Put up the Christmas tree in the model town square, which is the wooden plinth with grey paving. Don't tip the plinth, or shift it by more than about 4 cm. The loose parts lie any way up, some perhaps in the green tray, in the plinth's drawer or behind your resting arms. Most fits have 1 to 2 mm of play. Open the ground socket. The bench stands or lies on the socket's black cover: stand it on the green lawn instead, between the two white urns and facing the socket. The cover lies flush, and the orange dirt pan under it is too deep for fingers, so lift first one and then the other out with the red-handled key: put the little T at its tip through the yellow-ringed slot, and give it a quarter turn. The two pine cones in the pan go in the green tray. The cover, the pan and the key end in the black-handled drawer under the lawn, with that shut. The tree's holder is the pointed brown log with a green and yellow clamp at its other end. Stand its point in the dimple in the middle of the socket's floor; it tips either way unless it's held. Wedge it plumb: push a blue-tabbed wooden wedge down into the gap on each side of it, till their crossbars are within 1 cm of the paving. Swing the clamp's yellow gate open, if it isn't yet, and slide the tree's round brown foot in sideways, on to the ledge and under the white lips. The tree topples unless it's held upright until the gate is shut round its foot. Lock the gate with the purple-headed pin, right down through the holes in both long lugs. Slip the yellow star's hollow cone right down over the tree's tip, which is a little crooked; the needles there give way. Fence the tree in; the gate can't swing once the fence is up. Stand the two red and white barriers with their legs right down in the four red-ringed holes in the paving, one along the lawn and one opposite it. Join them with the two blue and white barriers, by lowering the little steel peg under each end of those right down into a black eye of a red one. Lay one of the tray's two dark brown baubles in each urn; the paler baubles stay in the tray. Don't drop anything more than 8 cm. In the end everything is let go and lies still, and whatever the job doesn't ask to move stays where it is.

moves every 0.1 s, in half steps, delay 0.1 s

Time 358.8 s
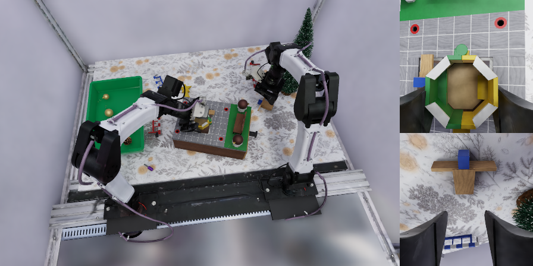C563 R575703397495600503547499588052 L498689357581559497481521404066

L500500496
L500502496
L500502496
L500500496
L500502496
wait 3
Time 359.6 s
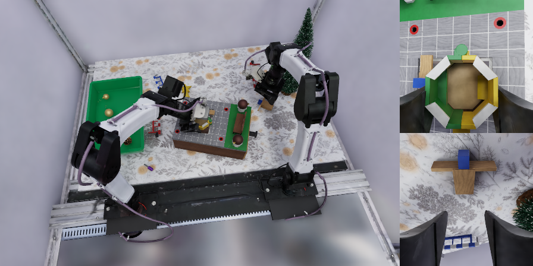C563 R575703397495600503547499588052 L498689357580559498481522404066

hold
hold
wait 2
R495526509504500498500 L498500500500498500514
R492550519508500497500 L498500500500498500512
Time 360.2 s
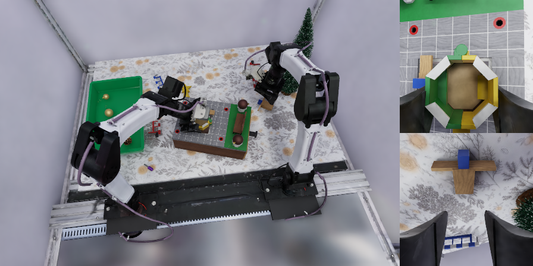C563 R575703397495600503547499588052 L498689357580559498481523404066

R490572513506500497500 L486494498498500500511
R491586507 L475490493492500501500
R494580503500500496500 L455476491492502501500
R494572503498500496500 L439462485490502501500
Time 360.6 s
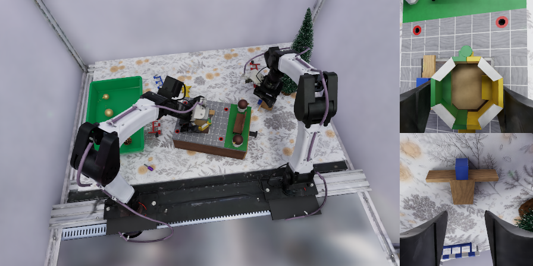C563 R575710397495600506547497588052 L497688358580560499480525405077

R494556499495500495500 L413436490490500501500
R495550489491500495500 L402410494495502495500
R496546483487500494500 L461380485503486476500
R496544483489500495500 L524368469507470459500
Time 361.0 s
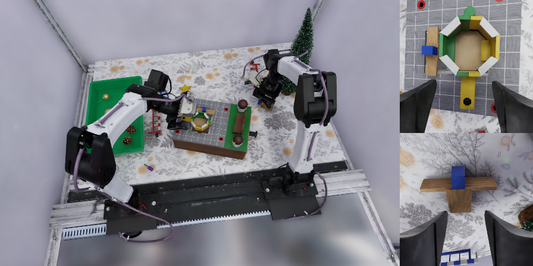C563 R574712398495600508547496588052 L482680361579562504486525404077

R496544483489500495500 L582372435507460444500
R496542483489500495500 L615374429504454434500
R496542483489500495500 L611386451500452434500
R496542485489500495500 L598396473498446435500
